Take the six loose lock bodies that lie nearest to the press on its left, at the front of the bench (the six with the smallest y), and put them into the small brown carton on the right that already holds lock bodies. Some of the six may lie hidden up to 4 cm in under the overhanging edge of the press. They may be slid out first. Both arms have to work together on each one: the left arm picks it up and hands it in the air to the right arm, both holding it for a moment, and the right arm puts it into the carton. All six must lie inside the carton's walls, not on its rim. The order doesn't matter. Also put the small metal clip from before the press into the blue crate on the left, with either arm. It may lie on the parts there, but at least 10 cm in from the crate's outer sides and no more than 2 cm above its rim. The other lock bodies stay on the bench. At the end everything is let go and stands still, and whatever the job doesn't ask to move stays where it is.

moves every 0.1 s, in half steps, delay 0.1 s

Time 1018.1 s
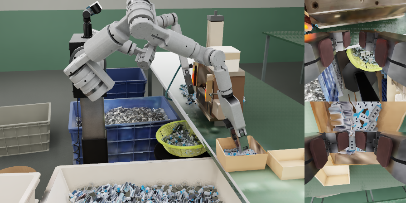C520 R602680578532594513485492599017e495542545 L562664726525596486495487401036e498614789

hold
hold
hold
L500500500500500500508
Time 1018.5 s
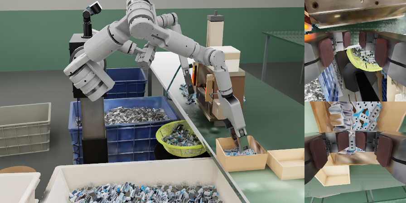C520 R602680578532594513485492599017e495542545 L562664726525596486495487401036e498614789

R500500500500500500520
R500500500500500500520
R498488500502500500506 L500500500500500500505
R498476500 L500500500500500500505
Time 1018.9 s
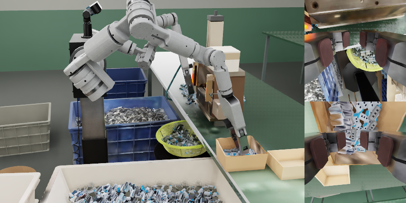C520 R602680578532594513485492599036e494542545 L562664726525596486495487401038e498614789

R498470502
R498476500
R498474500500500498517 L500500500500500500507
R496472499500500498517
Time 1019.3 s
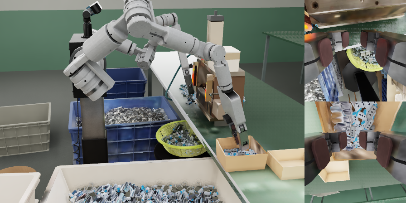C520 R602674578533594513485491598042e492540544 L562664726525596486495487401040e498614789

R494472499500500500505
R494472499
R496472499 L500500500500500500507
R498476500
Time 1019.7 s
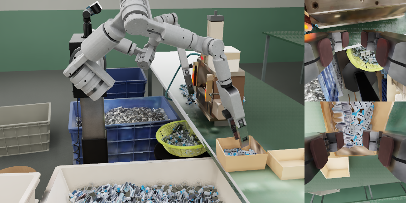C520 R601669577532594513485491598053e490538543 L562664726525596486495487401040e498614789

R490478501
R482480501
R482478501 L500500500500500500508
R480480501
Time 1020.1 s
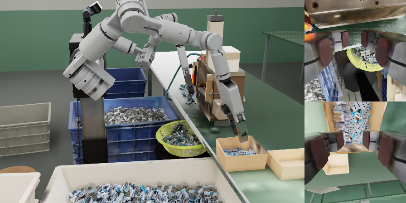C520 R599663578533593514485491598052e486536543 L562664726525596486495487401040e498614789

R480480501
R480480501
R486484500 L500500500500500500506
R486484500
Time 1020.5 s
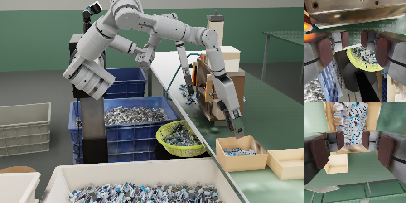C520 R595659578533593514485491598051e482533541 L562664726525596486495487401039e498614789

R480482501
R480480501 L500500500500500500507
R480480499
R480480501
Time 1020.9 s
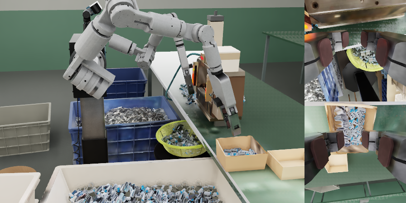C520 R591656578533593514485491598052e478531540 L562664726525596486495487401039e498614789

R480480501
R484484500 L502500500500500500507
R494492501
hold
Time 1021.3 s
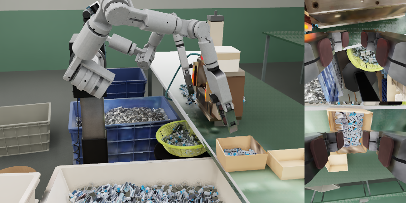C520 R587652578533593514485491598053e474529540 L562664726525596486495487401038e498614789

hold
L500500500500500500507
hold
hold
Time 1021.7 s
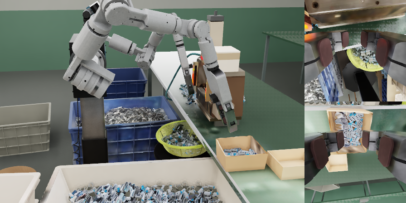C520 R587652578533593514485491598051e474529539 L562664726525596486495487401038e498614789

hold
L500500500500500500508
hold
hold
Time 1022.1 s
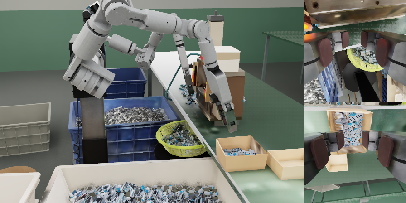C520 R587652578533593514485491598052e474529539 L562664726525596486495487401037e498614789

hold
L500500500500500500507
hold
hold
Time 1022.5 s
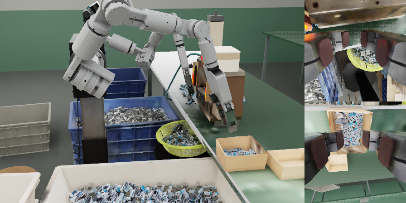C520 R587652578533593514485491598053e474529539 L562664726525596486495487401035e498614789

L500500500500500498506
hold
hold
hold
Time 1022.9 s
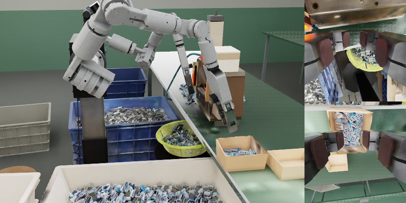C520 R587652578533593514485491598052e474529539 L562663726526596486495487401034e498614789

L500500500500500500507
hold
hold
hold
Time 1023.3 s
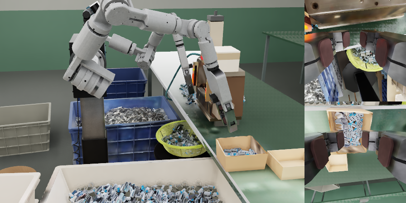C520 R587652578533593514485491598051e474529539 L562663726526596486495487401033e498614789

L500500500500500500508
hold
hold
hold
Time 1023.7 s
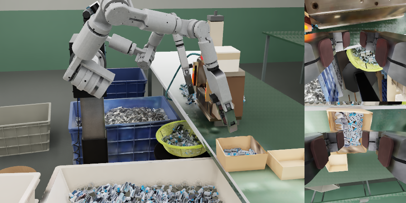C520 R587652578533593514485491598052e474529539 L562663726526596486495487401033e498614789

L500500500500500500509
hold
hold
L500500500500500500505
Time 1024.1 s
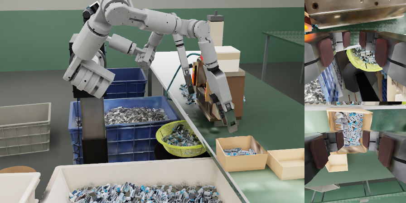C520 R587652578533593514485491598053e474529539 L562663726526596486495487401033e498614789

L500500500500500500505
hold
hold
hold
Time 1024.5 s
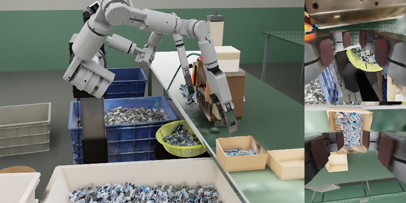C520 R587652578533593514485491598052e474529539 L562663726526596486495487401032e498614789

L500500500500500500508
hold
hold
hold
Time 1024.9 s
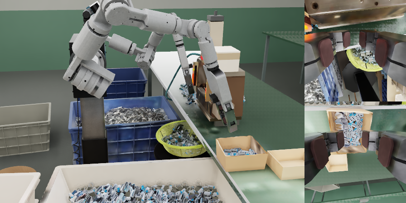C520 R587652578533593514485491598052e474529539 L562663726526596486495487401033e498614789

L500500500500500500507
hold
hold
L500498500500500500505
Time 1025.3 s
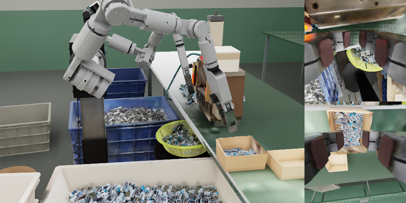C520 R587652578533593514485491598053e474529539 L562663726526596486495487401035e498614789

hold
hold
hold
L500500500500500500506
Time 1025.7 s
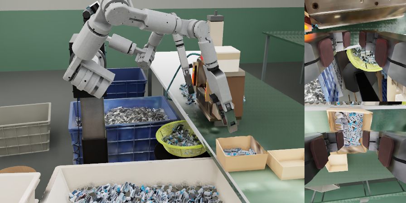C520 R587652578533593514485491598053e474529539 L562663726526596486495487401034e498614789

L500500500500500500505
hold
hold
L500500500500500500505
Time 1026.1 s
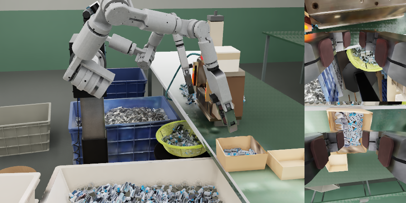C520 R587652578533593514485491598051e474529539 L562663726526596486495487401034e498614789

L500500500500500500505
hold
hold
L500500500500500500507
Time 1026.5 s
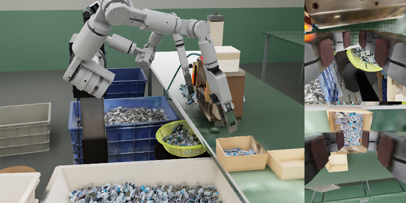C520 R587652578533593514485491598052e474529539 L562663726526596486495487401035e498614789

hold
hold
hold
L500500500500500500507
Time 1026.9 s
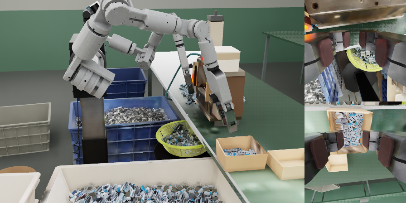C520 R587652578533593514485491598053e474529539 L562663726526596486495487401036e498614789

hold
hold
hold
L500500500500500500507
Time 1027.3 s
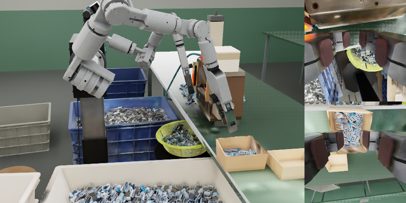C520 R587652578533593514485491598052e474529539 L562663726526596486495487401037e498614789

hold
hold
L500500500500500500505
L500500500500500500506
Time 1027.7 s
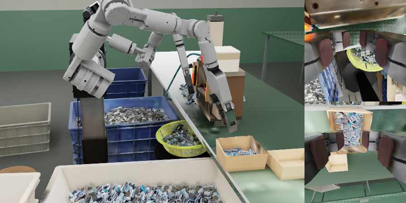C520 R587652578533593514485491598051e474529539 L562663726526596486495487401038e498614789

hold
hold
L500500500500500500506
hold
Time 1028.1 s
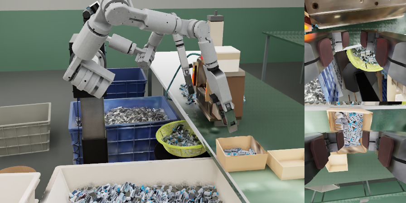C520 R587652578533593514485491598053e474529539 L562663726526596486495487401040e498614789

hold
hold
L500500500500500500509
hold
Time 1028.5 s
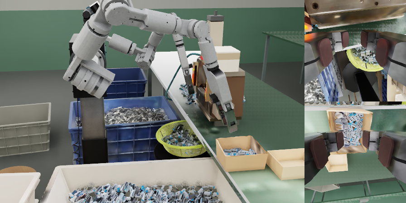C520 R587652578533593514485491598052e474529539 L562663726526596486495487401040e498614789

hold
hold
L500500500500500500507
hold
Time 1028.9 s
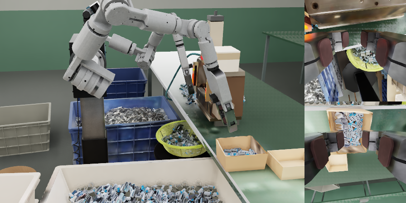C520 R587652578533593514485491598051e474529539 L562663726526596486495487401040e498614789

hold
hold
L500500500500500500509
hold
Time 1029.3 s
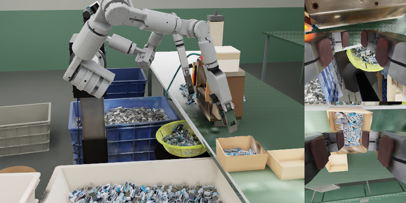C520 R587652578533593514485491598052e474529539 L562663726526596486495487401040e498614789

hold
L500500500500500500505
hold
hold
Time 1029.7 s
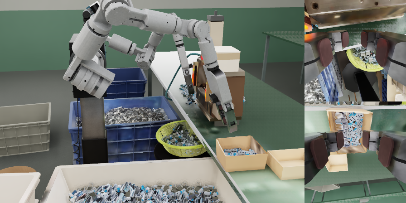C520 R587652578533593514485491598053e474529539 L562663726526596486495487401040e498614789

hold
L500500500500500500506
hold
hold
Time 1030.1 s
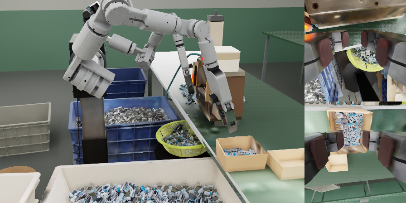C520 R587652578533593514485491598052e474529539 L562663726526596486495487401038e498614789

hold
L500500500500500500508
hold
hold
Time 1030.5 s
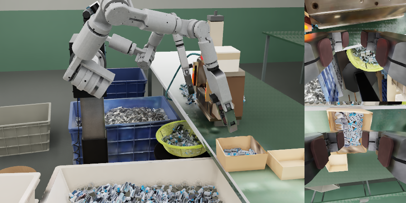C520 R587652578533593514485491598052e474529539 L562663726526596486495487401037e498614789

hold
L500500500500500500508
hold
hold
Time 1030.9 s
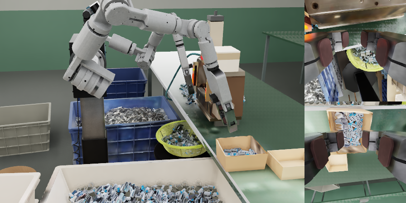C520 R587652578533593514485491598053e474529539 L562663726526596486495487401037e498614789

hold
L500500500500500500508
hold
hold
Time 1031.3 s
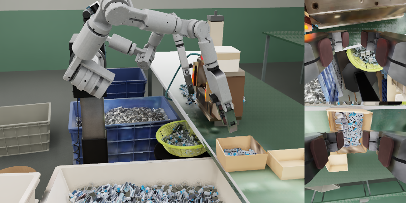C520 R587652578533593514485491598053e474529539 L562663726526596486495487401036e498614789

L500500500500500500505
hold
hold
hold
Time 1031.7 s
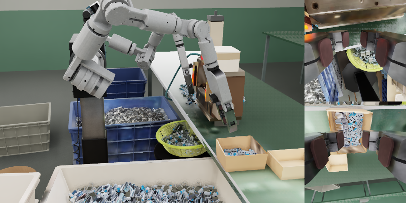C520 R587652578533593514485491598051e474529539 L562663726526596486495487401035e498614789

L500500500500500500506
hold
hold
hold
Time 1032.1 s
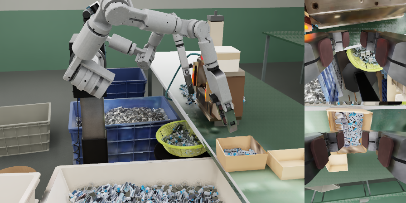C520 R587652578533593514485491598052e474529539 L562663726526596486495487401034e498614789

L500500500500500500507
hold
hold
hold
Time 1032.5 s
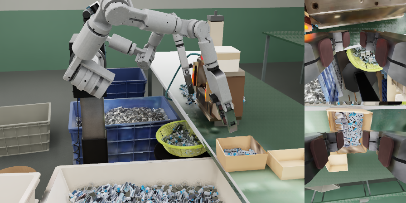C520 R587652578533593514485491598053e474529539 L562663726526596486495487401033e498614789

L500500500500500500508
hold
L501506510503492496500
L499510522505486493500
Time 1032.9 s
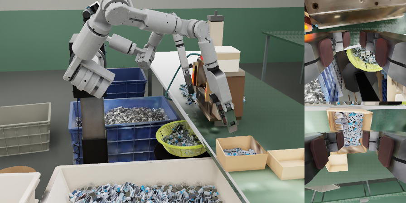C520 R587652578533593514485491598052e474529539 L562664727526596487496487401034e498615789

L499512524507484493506
L499510520505488495500
L497510518505488493500
L499512524505484493500
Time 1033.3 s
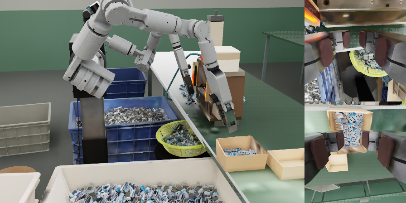C520 R587652578533593514485491598052e474529539 L562665731532594494506491401033e497618789

L499514524507484493506
L499510520505488493500
L497510518505490495500
L499512522507486493506e494526483
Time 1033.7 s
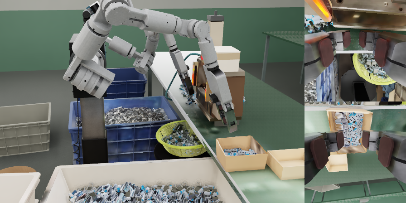C520 R587652578533593514485491598053e474529539 L562668736538593501516495401035e496622789

L499514524507484491500e491532478
L498512516505488495500
L497512518505488495500
L499512522505484493507
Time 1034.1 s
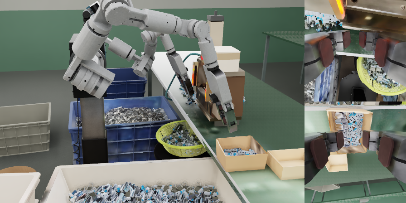C520 R587652578533593514485491598052e474529539 L562670742542590510527498404036e495627786

L497514524507484493500
L497512518505488493500e491526480
L497512518505488493500e489530480
L495514520505486493507
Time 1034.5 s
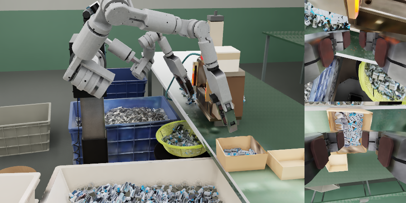C520 R587652578533593514485491598052e474529539 L562672747546587519538500408036e494631784

L497514522507484493500
L497512518505488495500
L497510518505488495500
L497512522507484493506e487528476
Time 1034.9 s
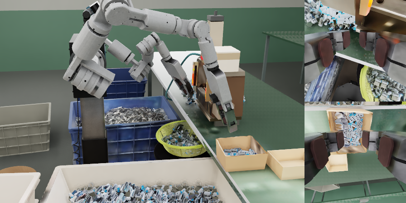C520 R587652578533593514485491598053e474529539 L561675750548583527547502412037e492634782

L497514522507486493500e484534473
L496516516505488495500
L498512516505488495506
L498510514505490495500
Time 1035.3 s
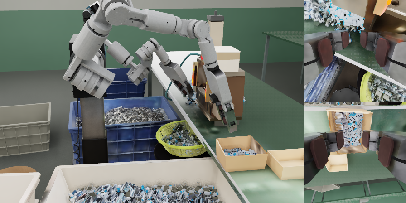C520 R587652578533593514485491598052e474529539 L561677755549579536557503418040e490639778

L498510514503490496500e486524484
L498510514503492496500e485526480
L497510510503492496506
L497508510503492496500
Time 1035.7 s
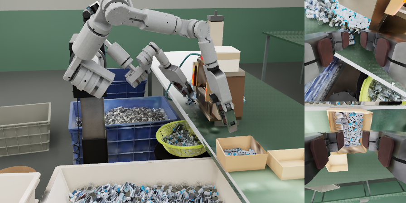C520 R587652578533593514485491598051e474529539 L561679758549577542563503422039e488643775

L499504508503494496500
L499504506502496498500
L499504506502496498506e488518484
L499506508502494498500e484520482
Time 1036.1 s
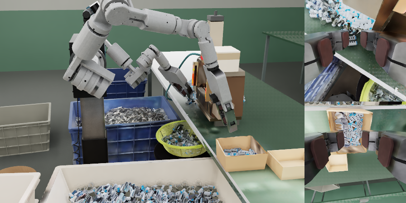C520 R587652578533593514485491598052e474529539 L561679760549575545566503425039e487644774

L497510506
L499504504502496498500
L499502506503496496508
L497504504e489514490
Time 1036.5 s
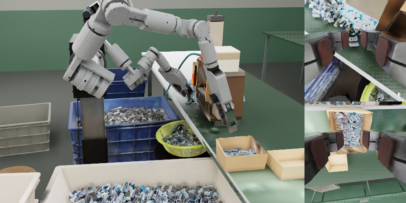C520 R587652578533593514485491598053e474529539 L560680761548573548569503427040e485647772

L499504504500498500500e488514486
L498506502500496500500
L497504504502496498506
L499502504
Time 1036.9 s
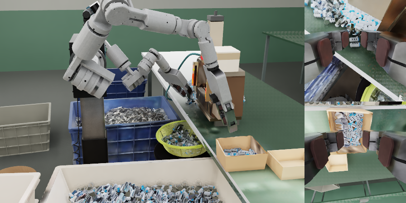C520 R587652578533593514485491598052e474529539 L560681762548572550570503429040e484649770

L499502504500498498500
L499502504
L499504504500496498507e490510486
L499502504e490510484
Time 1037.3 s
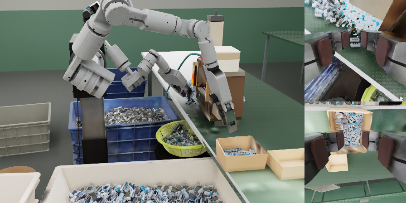C520 R587652578533593514485491598051e474529539 L560681763548571551572502430040e483649770

L498506502502498500500
L499504504502498500500
L500502502500498500507
hold
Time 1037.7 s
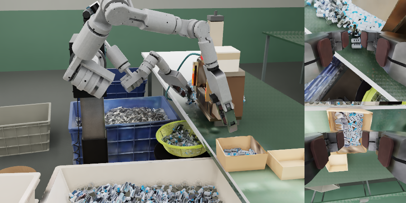C520 R587652578533593514485491598052e474529539 L560682764547571553573502431040e482651768

hold
hold
L500500500500500500505
hold
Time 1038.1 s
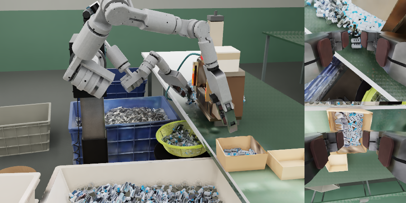C520 R587652578533593514485491598053e474529539 L560682764547571553573502431040e482651768

hold
L500500500500500500505
L500500500500500500505
hold
